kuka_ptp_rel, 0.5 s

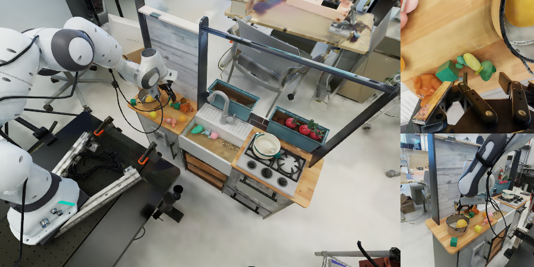R joints 20 67 -14 -86 15 162 24, 706 78 38, 18 -8 -98, 38 93 0, 59. Camera 134 -515 926, 44 29 -85, 56 -83 0

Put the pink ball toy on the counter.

PTP_REL {A1 -1.13, A2 -7.06, A3 0.39, A4 -7.20, A5 -0.09, A6 0.51, A7 -2.92}
GRIP(59.9)
